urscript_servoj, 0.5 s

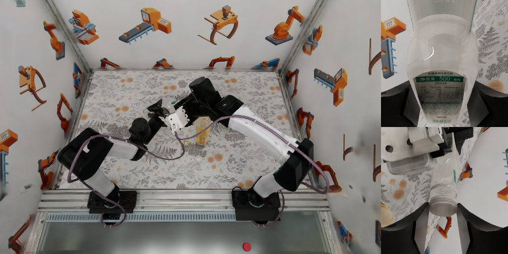R joints 46 86 83 -38 -10 -84, 311 -3 263, 39 64 -66, 54 42 73, 39. L joints -35 94 27 69 -2 52, 375 88 169, 84 -53 4, -32 -56 -76, 55. Camera -168 -19 944, 49 -1 -87, -1 -100 1
servoj([0.8006, 1.5028, 1.4439, -0.6713, -0.1787, -1.4654]) # right
rq_move(153) # right
servoj([-0.6115, 1.6348, 0.4656, 1.2056, -0.0293, 0.9067]) # left
rq_move(110) # left

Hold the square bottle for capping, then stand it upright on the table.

servoj([0.8089, 1.5758, 1.4721, -0.6622, -0.1788, -1.4711]) # right
rq_move(166) # right
servoj([-0.6092, 1.6301, 0.4621, 1.2012, -0.0110, 0.9009]) # left
rq_move(119) # left
